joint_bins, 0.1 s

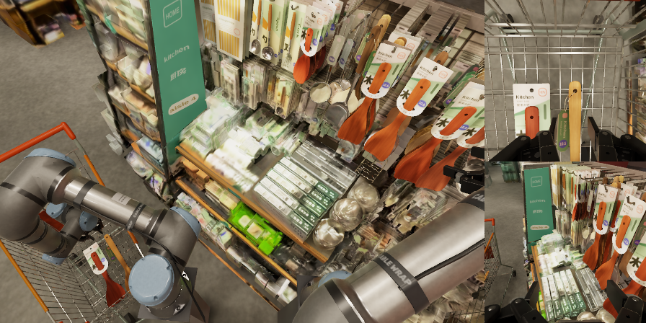R joints -147 -61 -100 -112 148 -94, 219 -415 1416, 69 49 -53, 57 -82 -1, 88. L joints -15 -161 -97 -18 90 28, 274 747 539, -2 -11 -99, 72 -69 6, 43. Camera -125 8 1884, 55 3 -84, 7 -100 1

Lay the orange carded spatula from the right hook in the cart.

128 128 128 128 128 128 255 129 142 119 124 128 129 127
